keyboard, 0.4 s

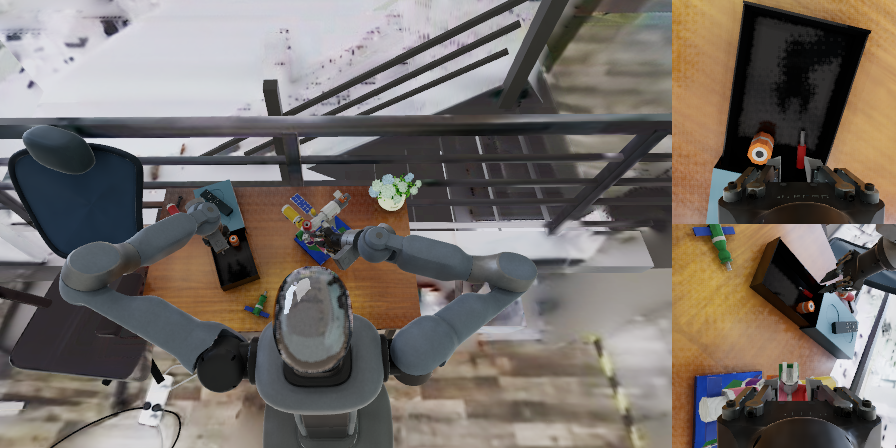R -74 1143 569, -61 68 41, -48 -72 49, 29. L -417 1283 624, -10 97 22, -84 4 -55, 26. Camera 1370, 0 88 48, 100 0 0

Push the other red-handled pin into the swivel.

L> a11 f16 w3 e1 j1
